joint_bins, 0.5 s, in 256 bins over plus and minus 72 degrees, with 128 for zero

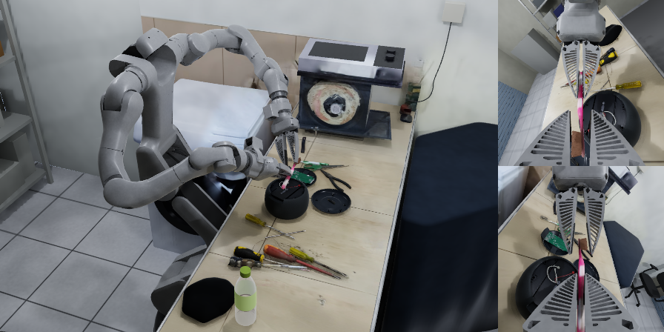R joints -79 -43 -11 -129 -10 -20 62, 505 -21 180, 41 71 -57, 82 -1 58, 10. L joints 44 83 54 -134 -25 13 -28, 495 45 193, 41 -70 -58, -82 0 -58, 34. Camera 893 -1461 1230, -29 77 -56, 94 35 0

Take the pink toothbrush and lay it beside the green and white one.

128 128 128 128 128 128 128 0 133 118 123 133 134 131 124 0
